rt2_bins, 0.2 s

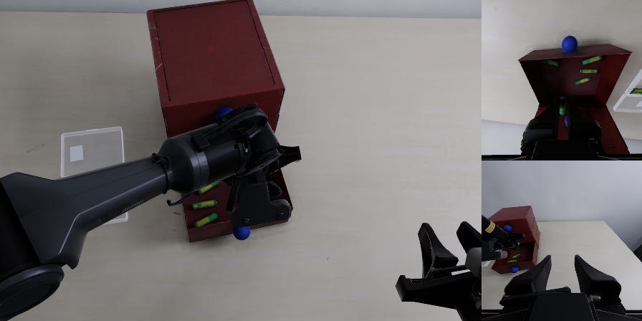R 175 -286 244, 91 8 -41, 8 -100 -2, 41. L 311 -46 110, 30 -2 -95, -19 98 -8, 9. Camera 14 -19 722, 46 -3 -89, 3 -100 5

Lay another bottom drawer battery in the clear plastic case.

0 128 128 128 128 128 128 148 121 138 139 106 138 191 255
